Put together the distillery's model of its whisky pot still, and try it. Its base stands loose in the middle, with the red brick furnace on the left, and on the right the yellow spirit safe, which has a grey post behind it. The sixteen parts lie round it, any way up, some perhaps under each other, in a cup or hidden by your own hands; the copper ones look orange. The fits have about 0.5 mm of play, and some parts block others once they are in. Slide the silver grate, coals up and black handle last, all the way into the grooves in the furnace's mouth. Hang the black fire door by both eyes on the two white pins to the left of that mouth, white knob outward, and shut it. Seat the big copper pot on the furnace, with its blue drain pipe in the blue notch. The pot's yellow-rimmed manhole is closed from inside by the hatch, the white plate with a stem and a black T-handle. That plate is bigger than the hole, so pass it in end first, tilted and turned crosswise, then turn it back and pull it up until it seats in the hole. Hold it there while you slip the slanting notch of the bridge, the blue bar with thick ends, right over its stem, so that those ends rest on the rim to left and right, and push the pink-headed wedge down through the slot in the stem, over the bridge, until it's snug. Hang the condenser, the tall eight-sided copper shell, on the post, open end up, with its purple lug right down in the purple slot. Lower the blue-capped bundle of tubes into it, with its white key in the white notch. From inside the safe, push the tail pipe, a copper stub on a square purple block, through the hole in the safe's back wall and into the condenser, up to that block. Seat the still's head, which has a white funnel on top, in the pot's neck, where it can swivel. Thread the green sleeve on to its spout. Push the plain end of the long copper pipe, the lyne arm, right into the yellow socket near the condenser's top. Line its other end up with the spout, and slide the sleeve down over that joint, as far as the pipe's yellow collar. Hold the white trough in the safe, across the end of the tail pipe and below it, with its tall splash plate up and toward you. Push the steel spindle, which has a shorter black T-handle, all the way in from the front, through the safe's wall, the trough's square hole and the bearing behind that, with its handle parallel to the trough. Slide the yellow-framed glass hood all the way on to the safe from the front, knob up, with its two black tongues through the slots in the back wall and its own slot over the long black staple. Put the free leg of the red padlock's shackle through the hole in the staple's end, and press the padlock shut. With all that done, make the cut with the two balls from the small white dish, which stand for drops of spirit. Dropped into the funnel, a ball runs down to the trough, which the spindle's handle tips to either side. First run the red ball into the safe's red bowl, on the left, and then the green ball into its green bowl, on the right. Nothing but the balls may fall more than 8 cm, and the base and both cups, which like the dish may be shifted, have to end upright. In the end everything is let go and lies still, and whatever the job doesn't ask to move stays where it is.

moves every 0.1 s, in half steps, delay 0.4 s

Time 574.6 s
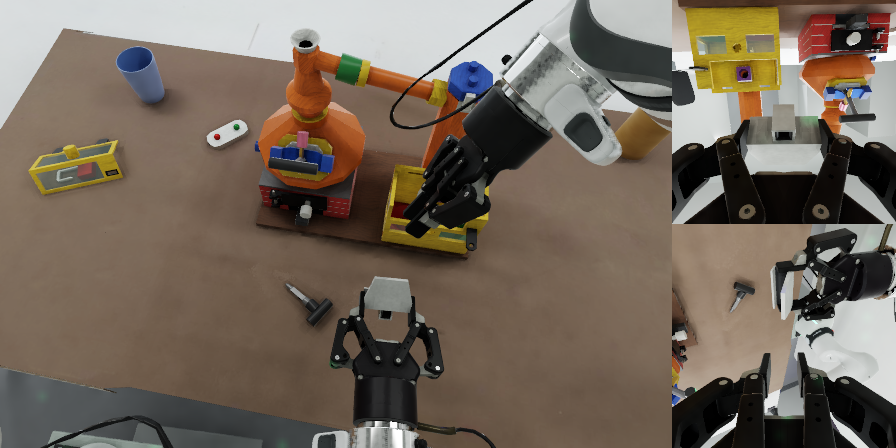C563 R522617307447578467494457410027e592559215 L519647297508515598401495509065e419562235

R465520506489510506500 L448486507509502496490
R469516508491508506500 L452486507508502497490
R471514509491508506500 L458488506506502497490
R472514511491508506500 L462488503
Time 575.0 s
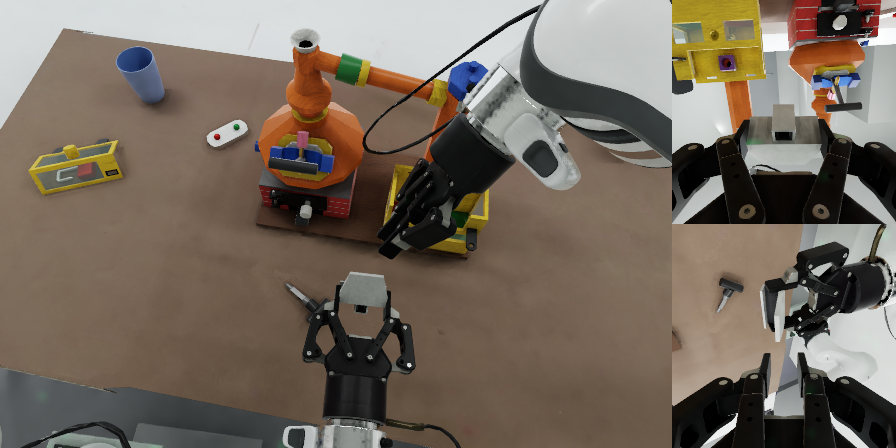C563 R515622303446576464494454411027e591559215 L511645299510508599401494510065e414561234

R470514512493510505500 L464488503
R470514512493510505500 L466488502
R474510513493510505500 L466488502
R478504514493508507500 L466488502
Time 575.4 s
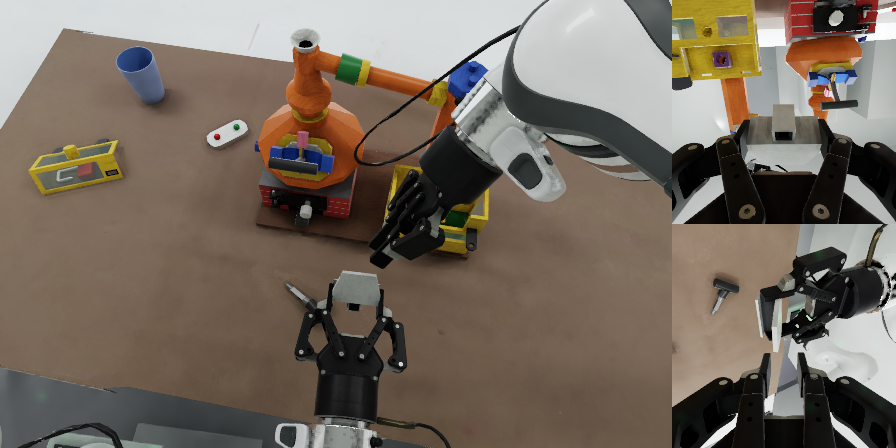C563 R513625301446576463494453412027e591559215 L509645299510505599401494510065e413561234

R481500518493510507500 L468488504
R483498517493510507500 L476488502
R483498517493508505500 L486492501
R485498517493508505500
